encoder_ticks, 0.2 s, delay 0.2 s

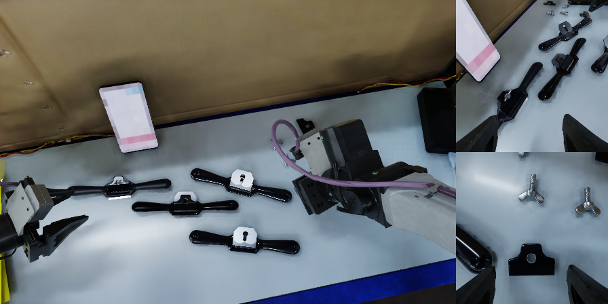R joints 11 94 42 -14 -3 -7, 330 -157 40, 40 13 -91, 32 -95 0, 54. L joints 33 118 73 -64 63 110, 344 272 110, 35 -83 -44, -92 -40 1, 49. Camera 112 50 739, 41 -8 -91, -19 -98 0
2171,3117,2529,1890,2014,1967,54,2420,3395,2882,1325,2760,3302,49

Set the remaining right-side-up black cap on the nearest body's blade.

2172,3166,2517,1941,2017,1967,53,2420,3395,2882,1325,2760,3302,49
